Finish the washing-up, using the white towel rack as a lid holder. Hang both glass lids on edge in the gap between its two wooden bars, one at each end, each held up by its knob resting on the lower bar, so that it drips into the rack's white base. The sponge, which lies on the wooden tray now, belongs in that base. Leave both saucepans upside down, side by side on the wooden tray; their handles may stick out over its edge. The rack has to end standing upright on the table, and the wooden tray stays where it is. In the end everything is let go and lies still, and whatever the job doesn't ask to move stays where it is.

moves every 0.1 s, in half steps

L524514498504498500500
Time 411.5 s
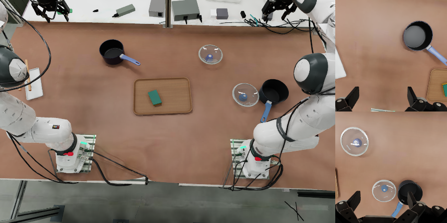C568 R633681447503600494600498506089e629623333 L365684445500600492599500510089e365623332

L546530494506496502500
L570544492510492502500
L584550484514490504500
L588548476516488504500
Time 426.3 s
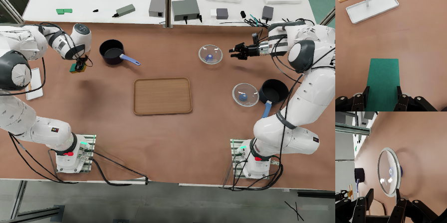C568 R607762463416550523548587486045e644646363 L364755427457590503512503599050e369623332

R486520524508504520500 L426498534496484518490
R488518522506504518500 L422500534496482518490
R490512522506504516500 L418500534496480518490
R490508522508504516500 L410502536496478520490
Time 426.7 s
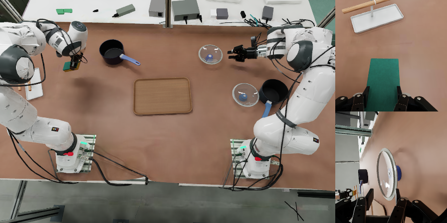C568 R605766464414544525542590486045e646651366 L353756431452588498503504600050e368624338

R492502520508504514500 L424500532496482518490
R494498518508502512500 L422504534496482518490
R496494516506502508500 L420506536496480518490
R496490516506502508500 L412508538496478520490
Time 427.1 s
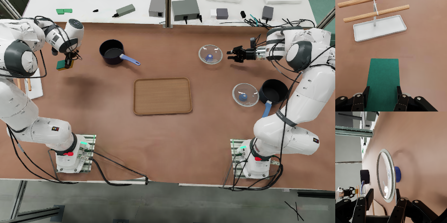C568 R605768465412541525539591487045e648653368 L341757434447584493493503600050e367627344

R496486514506502506500 L424506534496482518490
R496486514506502506500 L422510534496482518490
R498490510504502506500 L420512534496480518490
R500496506 L412514536496478520490
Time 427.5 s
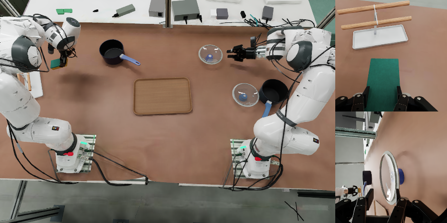C568 R604767466412539527537592488045e648654368 L328759439442580487481502598050e366632353

L426510532496482518490
L424516534496482518490
L422520534496482518490
L414524534496480518490
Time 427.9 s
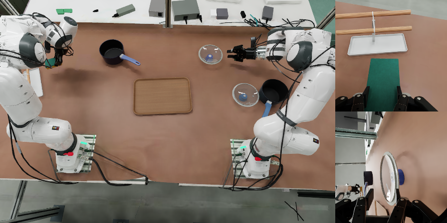C568 R604767467411537527536593488045e649654368 L317762442438576481472501596050e365637360

L428520530494484516490
L428532520494486514490
L430540510494490512490
L426548502496490510490
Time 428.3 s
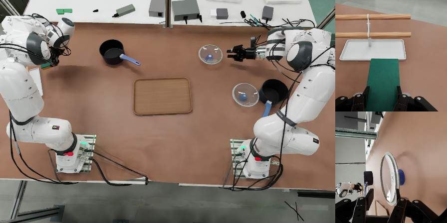C568 R604767467411537527536593489045e649654368 L308767444436573477466500594050e363643366

L440540500496494508490
L438540496498496506490
L440536494
L442532492
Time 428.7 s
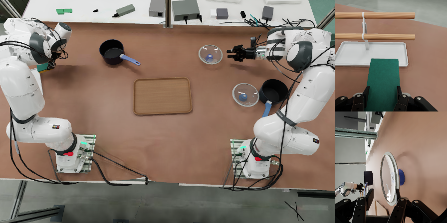C568 R604767467411537527536593489045e649654368 L298774442435571474463500593050e361647371

L448530490
L458524492
L466518494
L472512494
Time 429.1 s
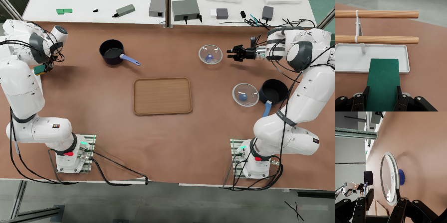C568 R604767467411537527536593489045e649654368 L291778440435571474463500593050e358649372

L476508496
L478508496
L480508496
L480508494
